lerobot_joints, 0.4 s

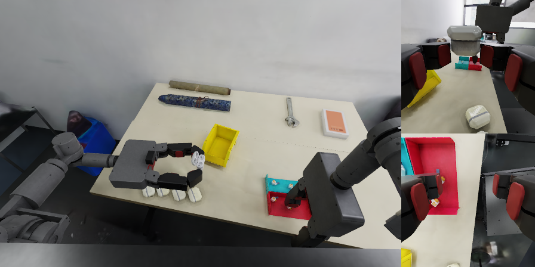R joints 147 -73 35 122 70 -124 5, 356 -304 774, 1 0 -100, -99 13 -1, 106. L joints -114 -86 98 -58 -97 88 96, 493 10 899, -6 -100 -1, -100 6 0, 37. Torso joints 513. Base. Camera 138 0 1455, 67 2 -74, 2 -100 -1
{"right_j1.pos": 146.8, "right_j2.pos": -72.7, "right_j3.pos": 34.8, "right_j4.pos": 121.7, "right_j5.pos": 70.5, "right_j6.pos": -124.4, "right_j7.pos": 5.0, "right_grip.pos": 100, "left_j1.pos": -114.0, "left_j2.pos": -86.3, "left_j3.pos": 98.3, "left_j4.pos": -57.5, "left_j5.pos": -96.6, "left_j6.pos": 88.1, "left_j7.pos": 95.9, "left_grip.pos": 35, "t1.pos": 512.9, "forward.pos": 0.0, "left.pos": 0.0, "turn_left.pos": 0.0}

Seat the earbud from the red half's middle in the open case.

{"right_j1.pos": 145.6, "right_j2.pos": -73.9, "right_j3.pos": 35.5, "right_j4.pos": 123.5, "right_j5.pos": 70.7, "right_j6.pos": -126.4, "right_j7.pos": 7.0, "right_grip.pos": 100, "left_j1.pos": -114.0, "left_j2.pos": -86.3, "left_j3.pos": 98.3, "left_j4.pos": -57.5, "left_j5.pos": -96.6, "left_j6.pos": 88.1, "left_j7.pos": 95.9, "left_grip.pos": 26, "t1.pos": 512.9, "forward.pos": 0.0, "left.pos": 0.0, "turn_left.pos": 0.0}
